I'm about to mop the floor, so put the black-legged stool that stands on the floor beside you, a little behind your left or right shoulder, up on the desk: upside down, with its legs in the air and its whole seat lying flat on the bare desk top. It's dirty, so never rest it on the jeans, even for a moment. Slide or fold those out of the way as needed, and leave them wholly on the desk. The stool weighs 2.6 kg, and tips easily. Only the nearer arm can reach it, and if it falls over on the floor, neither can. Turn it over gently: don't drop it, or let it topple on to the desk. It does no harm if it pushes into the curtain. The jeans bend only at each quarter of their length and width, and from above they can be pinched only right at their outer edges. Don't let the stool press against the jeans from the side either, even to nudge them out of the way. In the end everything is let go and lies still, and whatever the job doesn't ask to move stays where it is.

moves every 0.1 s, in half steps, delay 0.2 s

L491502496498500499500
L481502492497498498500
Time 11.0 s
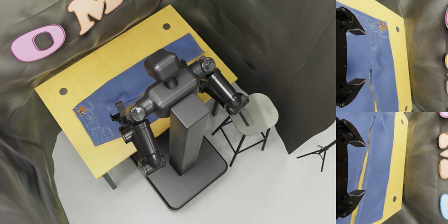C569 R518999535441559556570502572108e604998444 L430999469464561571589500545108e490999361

L458502483492498497492e450506488
L442504479489498495492e433510485
L417508469485498494486
L405512466484494491490
L394516463483494493486
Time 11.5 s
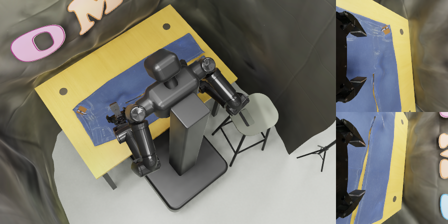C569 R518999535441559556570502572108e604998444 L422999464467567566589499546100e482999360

L395520462483494493490e423528517
L397524463483494493486e419524519
L398530461480494494490
L403536465481492492485
L405540469484494491490
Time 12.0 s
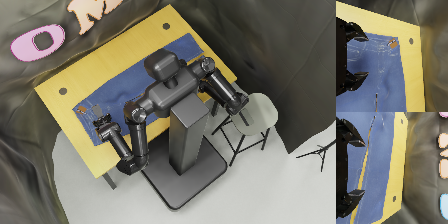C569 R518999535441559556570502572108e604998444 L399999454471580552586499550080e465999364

L412548469482494490486
L416556467481494489490
L437556476487496491491
L450556480492496494495
L474544489
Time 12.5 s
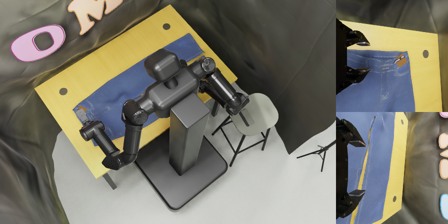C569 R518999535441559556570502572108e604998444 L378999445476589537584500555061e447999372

L485530494
L496512499
L498504499
hold
hold
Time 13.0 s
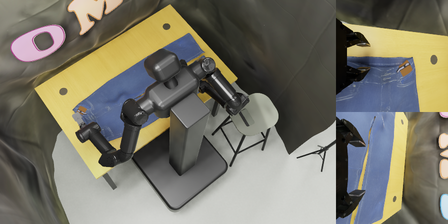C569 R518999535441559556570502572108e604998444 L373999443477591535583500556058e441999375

L497510505
L494518508
L494526508
L495526507
L499524504
L499520504
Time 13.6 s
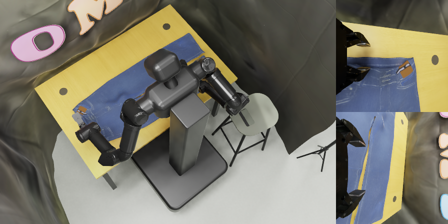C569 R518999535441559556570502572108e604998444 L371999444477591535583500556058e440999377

L501516503
L501512503
L501512503
L501512503
L502514501
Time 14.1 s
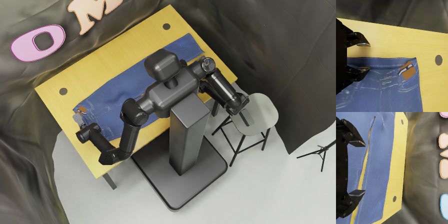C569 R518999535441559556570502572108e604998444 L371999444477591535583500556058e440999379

L501510503
L501504503500500500460
L501500503502500501460
L501500503500500500460
L501502498500500500472
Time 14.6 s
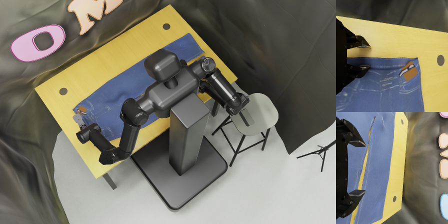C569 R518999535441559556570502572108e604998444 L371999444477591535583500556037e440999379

L501502498500500500484
L499502497500500500491
L499502497500500500491
L499502497500500500491
hold
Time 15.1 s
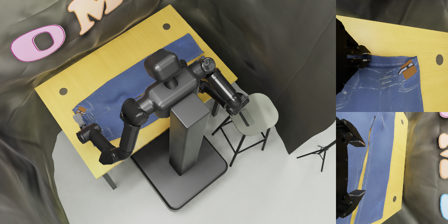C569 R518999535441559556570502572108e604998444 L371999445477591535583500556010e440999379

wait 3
L493496493
L485492487
Re528494529 L475486480
Re538492541 L469480481
L454470471
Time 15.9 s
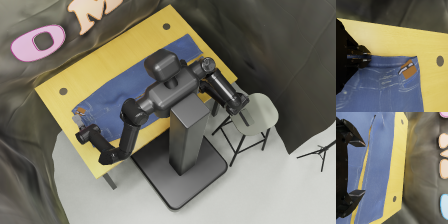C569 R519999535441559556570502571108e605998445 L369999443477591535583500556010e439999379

L441462462499500502491
Re526494533 L429452451
Re533492540 L428446450500498500491
L428438446
L430432447501496503491
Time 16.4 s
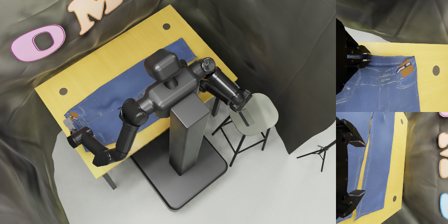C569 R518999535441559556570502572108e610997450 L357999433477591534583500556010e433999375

L440422454
Re519494525 L448414459502496501491
Re519494525 L470402477
L488394492501496503491
L518398520
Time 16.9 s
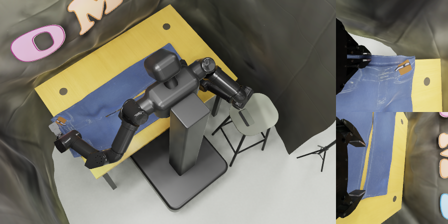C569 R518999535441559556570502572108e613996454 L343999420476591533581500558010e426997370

L534402535
L549410548502502504491
L554416552501502506491
L560422558500504507491
Re508498513 L562424562500504507491
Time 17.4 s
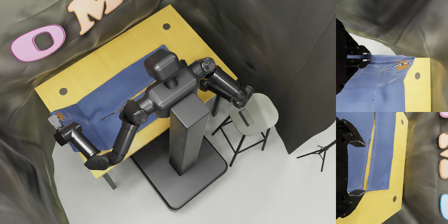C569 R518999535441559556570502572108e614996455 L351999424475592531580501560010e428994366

R508500503498502499500e511494512 L567432565501502506491
R515500506 L566436563500502507491
R538498512495506494500 L575444561498500506491
R555496516491510492500 L590448567498502506491
R578494520488514489500 L599456575e475446483
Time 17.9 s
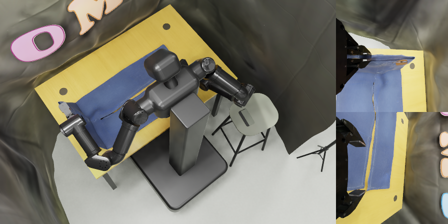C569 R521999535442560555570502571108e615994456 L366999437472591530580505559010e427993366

R597496518485516487500 L606464583499502504491e470428477
R609496512484518484500 L606488568493502503491
R610496506484518484500 L600510559494504501491
R612498497484518484500 L595516563
R612500492484518484500e519444486 L594520565
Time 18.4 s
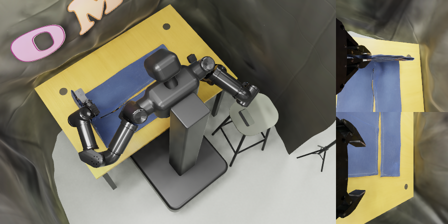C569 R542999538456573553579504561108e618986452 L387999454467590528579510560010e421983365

R610504481484518484500e520438489 L592528564498504499491
R609506476483516483500 L589536561497504501491e425448563
R609510466484514481500 L587546557e451506568
R605510463486512481500 L583552552498504503491
R602514451486506481492e513428495 L584562561
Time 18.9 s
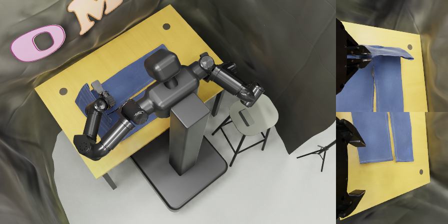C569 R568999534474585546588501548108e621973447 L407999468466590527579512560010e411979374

R598516446488502479492e517424504 L585566563502504497491
R596520438487500476488 L549578538
R591520434486500478492 L531592522498502499491e527546524
R585520430486500478490 L497596493e513514502
R583522426488500479494 L479596478
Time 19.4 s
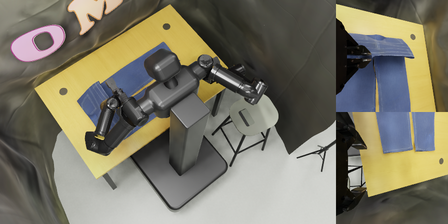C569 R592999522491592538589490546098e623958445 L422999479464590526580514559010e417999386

R574526420488502479491e503456507 L460590463
R572528416485502480493e506462512 L456588458499498497491
R565530413485500480490 L458582459501498496491
R563530415488500479493 L460576463
R556532412488500482491 L467566470499500497491
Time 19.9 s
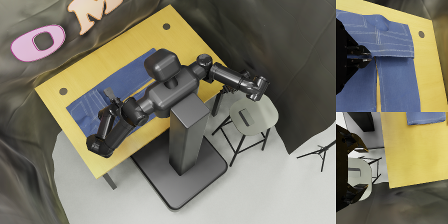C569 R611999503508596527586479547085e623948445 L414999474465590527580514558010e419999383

R552530414488500482494e502496504 L473558476
R539526425489502485493e506500509 L483546483502500497491
R528524439492500487500 L488536489
R518516459494500491500 L495524494e513512499
R508512474496500495500 L498516499e512512501
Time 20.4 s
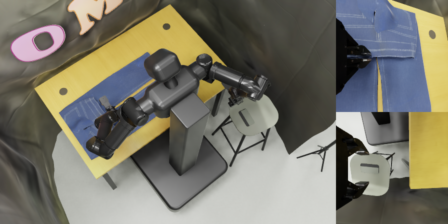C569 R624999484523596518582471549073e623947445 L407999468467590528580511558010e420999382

R504506491 L502506501
R501502496e506500509
Re506498509
L502498504
L502498504
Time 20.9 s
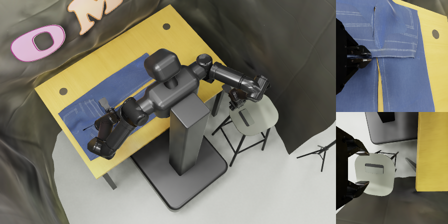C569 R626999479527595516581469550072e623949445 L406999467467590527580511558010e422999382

hold
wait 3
R498506496502500497500 L507500507501500498527
R495514494505502493500 L512500511500500500527
R484532484507504486500 L514500512500500500522
R477544477512504479500 L512500508500500500506
